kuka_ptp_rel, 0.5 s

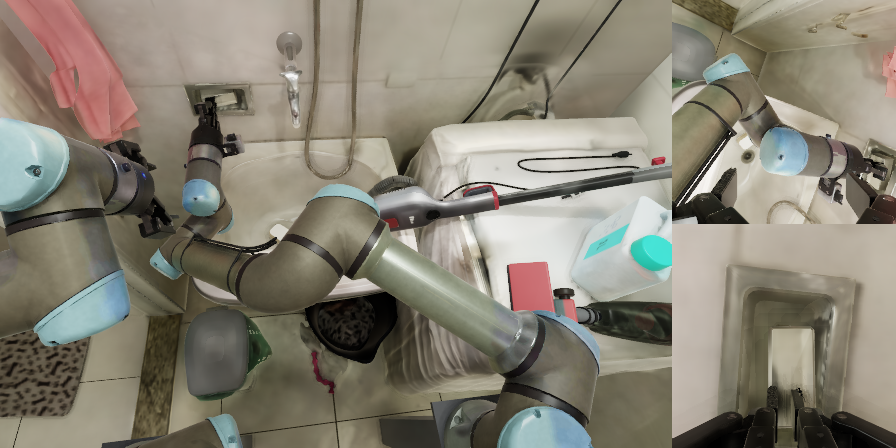R joints -36 -171 -44 33 36 -92, 818 215 98, 100 0 -3, -3 -8 -100, 13. L joints -77 -66 -133 -43 83 84, 439 237 248, 50 -1 -87, 82 32 47, 87. Camera 80 6 757, 48 -10 -87, -11 -99 6

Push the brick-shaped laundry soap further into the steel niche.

R: PTP_REL {A1 -0.21, A2 -0.33, A3 0.79, A4 -0.45, A5 0.21, A6 -0.02}
R: GRIP(11.6)
L: GRIP(87.2)
